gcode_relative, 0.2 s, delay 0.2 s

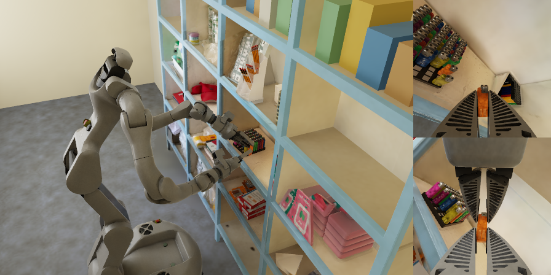R 598 -97 99, 91 40 -2, 28 -58 77, 22. L 624 -63 120, 71 -40 -58, 25 -62 74, 22. Base. Camera -183 -1477 1269, 30 77 -56, 93 -37 0

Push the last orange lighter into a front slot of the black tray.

T1 G91 G1 X0.0 Y0.0 Z0.0 A0.0 B0.0 C0.0 S38.3
T2 G91 G1 X0.0 Y0.0 Z0.0 A0.0 B0.0 C0.0 S11.9
